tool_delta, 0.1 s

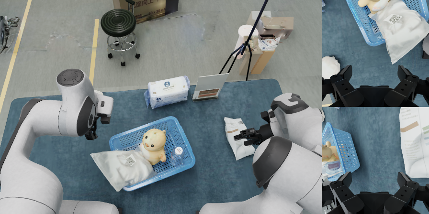R 373 999 347, -69 72 -3, 72 69 -4, 85. L -238 837 350, -2 100 -1, -6 -1 -100, 85. Camera 1142, 1 89 46, 100 -1 0

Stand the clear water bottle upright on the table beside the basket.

R478420530474478506499
